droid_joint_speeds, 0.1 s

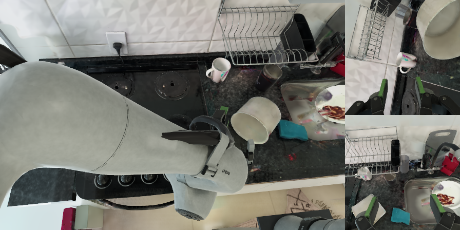R joints -7 -70 -42 -172 -11 156 -32, 347 -620 444, 83 1 -56, -1 -100 -2, 85. L joints -45 41 -26 -112 138 118 -77, 383 -240 173, 84 -49 -24, -38 -22 -90, 47. Camera 81 -6 776, 46 -9 -88, -10 -99 5

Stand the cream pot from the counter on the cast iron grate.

[0.00, 0.00, 0.00, 0.00, 0.00, 0.00, 0.00, 0.01, -0.14, 0.11, 0.00, 0.20, -0.01, 0.10, 0.42, 0.45]
